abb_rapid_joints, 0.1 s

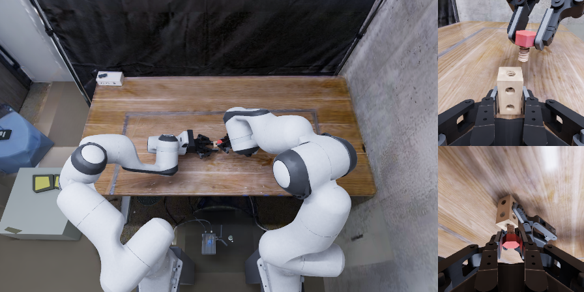R joints -12 20 34 -133 86 164 5, 523 -18 108, 28 57 -77, -91 42 -2, 24. L joints 50 67 -55 -121 -49 153 99, 541 19 30, 13 -93 -34, -99 -14 1, 28. Camera -91 2 1246, 46 0 -89, -1 -100 0
T_ROB_R: MoveAbsJ [-12.1,20.4,34.3,-132.7,86.1,163.9,5.5], vmax, fine, tool0;
T_ROB_R: g_MoveTo 23.8;
T_ROB_L: MoveAbsJ [49.9,66.7,-54.8,-121.0,-49.4,152.8,99.3], vmax, fine, tool0;
T_ROB_L: g_MoveTo 27.9;

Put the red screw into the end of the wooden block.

T_ROB_R: MoveAbsJ [-13.0,20.6,35.4,-131.6,86.7,163.1,3.2], vmax, fine, tool0;
T_ROB_R: g_MoveTo 0.0;
T_ROB_L: g_MoveTo 0.3;
